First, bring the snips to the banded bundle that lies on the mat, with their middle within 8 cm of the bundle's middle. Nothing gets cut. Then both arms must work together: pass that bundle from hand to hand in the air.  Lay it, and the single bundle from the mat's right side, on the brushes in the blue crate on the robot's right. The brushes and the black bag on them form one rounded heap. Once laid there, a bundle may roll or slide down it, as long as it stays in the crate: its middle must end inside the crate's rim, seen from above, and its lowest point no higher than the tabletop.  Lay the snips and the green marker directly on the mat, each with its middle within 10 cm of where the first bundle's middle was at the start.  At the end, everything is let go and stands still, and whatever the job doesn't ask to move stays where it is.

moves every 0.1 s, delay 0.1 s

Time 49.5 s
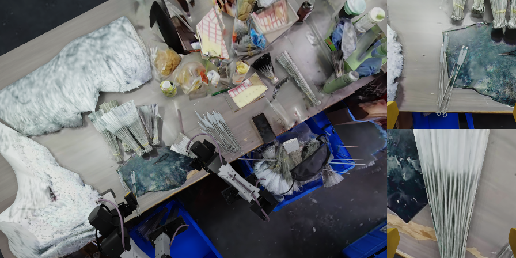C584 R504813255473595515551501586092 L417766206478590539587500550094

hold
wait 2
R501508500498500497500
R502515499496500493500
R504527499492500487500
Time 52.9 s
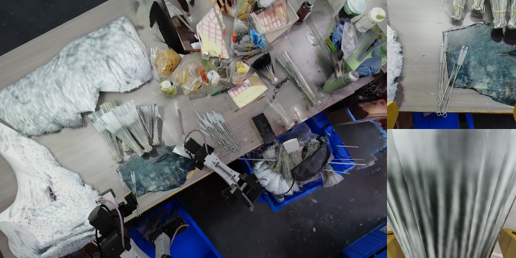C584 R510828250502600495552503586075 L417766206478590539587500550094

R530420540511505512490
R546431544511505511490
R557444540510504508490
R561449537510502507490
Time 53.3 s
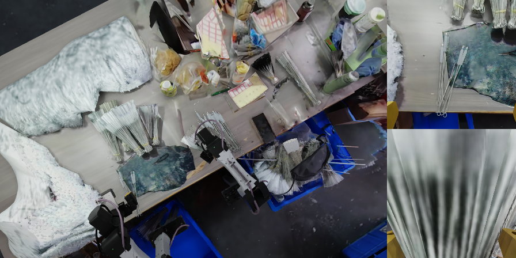C584 R521812259499600498559502580075 L417766206478590539587500550094

R563452534511501507490
R565453532513501507490
R568457525513500506490
R569459520513500505490
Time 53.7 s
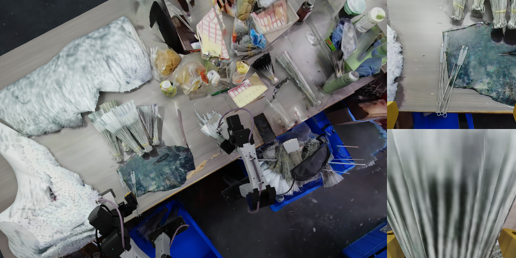C584 R548803270498600499570502572075 L417766206478590539587500550094

R571463510512500504490
R571467503512500503490
R571474492512500501490
R569479485512499500490
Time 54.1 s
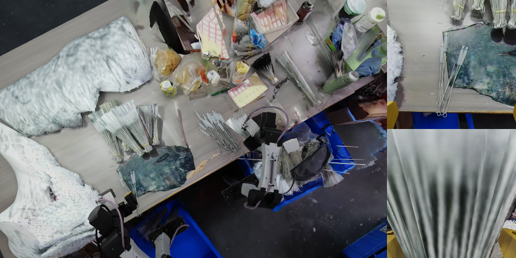C584 R576798272497600503577501564074 L417766206478590539587500550094

R567484478512499499490
R565488473511499499490
R561497468511499498490
R557505464510499498490
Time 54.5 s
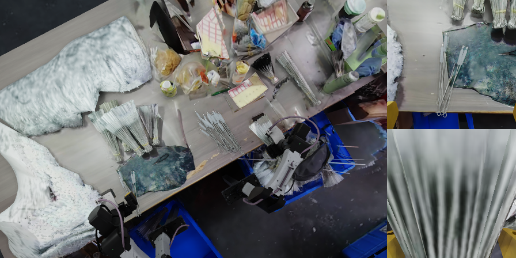C584 R602798262499600506583498556074 L417766206478590539587500550094

R549515458509499497490
R545519456508499497490
R539525454507499497490
R537527454507499497490
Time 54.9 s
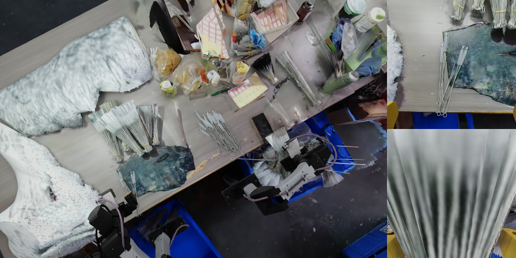C584 R621807245502600509587494549074 L417766206478590539587500550094

R535534455507498497490
R533537456507498497490
R525547468507497497490
R517555480506497497490
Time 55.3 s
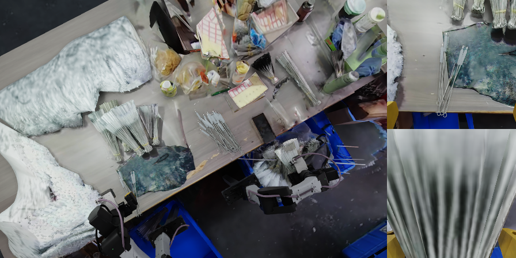C584 R635823227506599510590490543074 L417766206478590539587500550094

R505556494506496499490
R499552502506496500490
R498538505507497500490
R500528506507498499490
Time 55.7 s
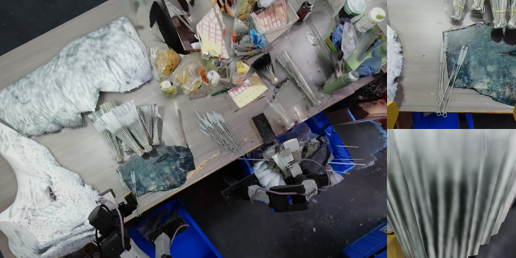C584 R637846222506599510589490545074 L417766206478590539587500550094

R502516506506499499490
R504509507506499498490
R505506507506499498490
R505506507506499498490
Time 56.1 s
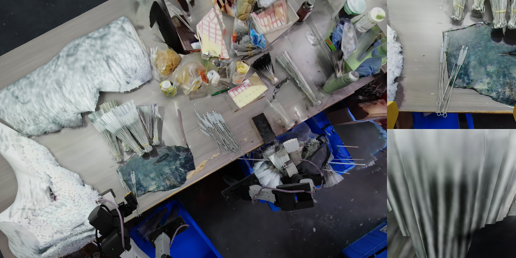C584 R636854222505599511588491546074 L417766206478590539587500550094

R504501507506500498490
R503500507506500498490
R503500507506500498490
R503500506506500498490
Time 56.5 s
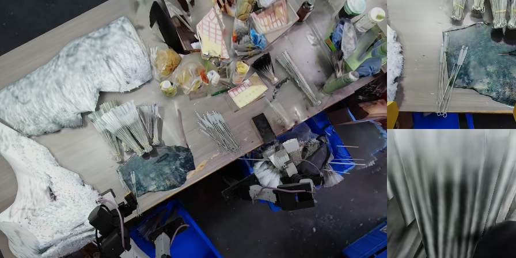C584 R636856222506599511588490546074 L417766206478590539587500550094

R503500506505500499490
R503500507505500499490
R503500507505500499514
R503500506505500499509
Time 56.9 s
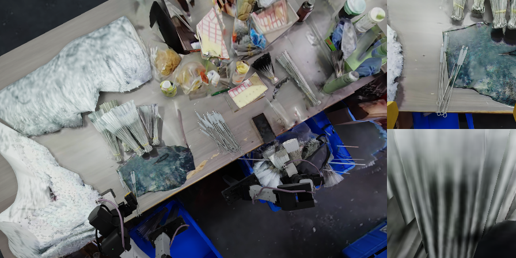C584 R636856222506599512588489546075 L417766206478590539587500550094

R503499506505500499507
R501498505504500499500
R502497503503500499500
R501497502
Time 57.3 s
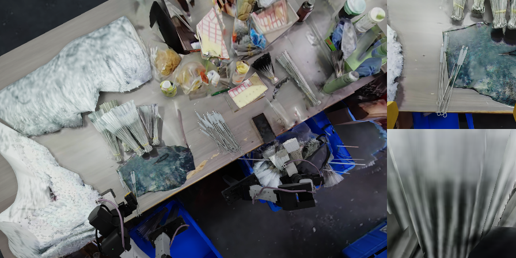C584 R637857224506599515588487546083 L417766206478590539587500550094

R501497501
R501497499
R501498499
R501498499
